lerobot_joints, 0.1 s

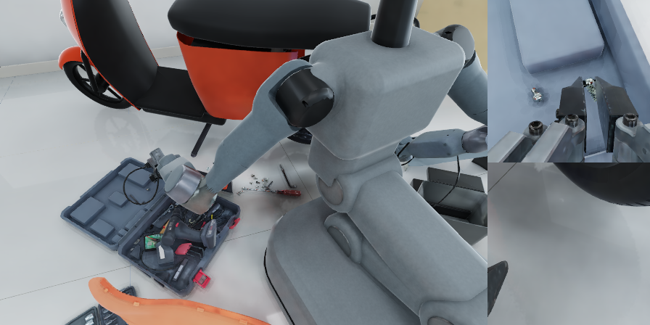R joints -105 55 30 92 24 6 -12, 290 -335 98, 76 22 -60, 28 -96 0, 101. L joints 49 -47 4 -57 -66 14 -15, 555 513 65, 64 21 -74, 32 -95 0, 9. Camera -390 541 1033, 62 -32 -71, -46 -89 0
{"right_j1.pos": -105.3, "right_j2.pos": 55.3, "right_j3.pos": 30.3, "right_j4.pos": 92.1, "right_j5.pos": 24.1, "right_j6.pos": 6.3, "right_j7.pos": -11.6, "right_grip.pos": 100, "left_j1.pos": 48.6, "left_j2.pos": -46.8, "left_j3.pos": 3.8, "left_j4.pos": -57.5, "left_j5.pos": -66.4, "left_j6.pos": 13.7, "left_j7.pos": -14.7, "left_grip.pos": 9}

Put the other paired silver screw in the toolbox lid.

{"right_j1.pos": -105.3, "right_j2.pos": 55.3, "right_j3.pos": 30.3, "right_j4.pos": 92.1, "right_j5.pos": 24.1, "right_j6.pos": 6.3, "right_j7.pos": -11.6, "right_grip.pos": 100, "left_j1.pos": 46.2, "left_j2.pos": -48.9, "left_j3.pos": 5.1, "left_j4.pos": -50.7, "left_j5.pos": -64.8, "left_j6.pos": 12.0, "left_j7.pos": -11.4, "left_grip.pos": 0}
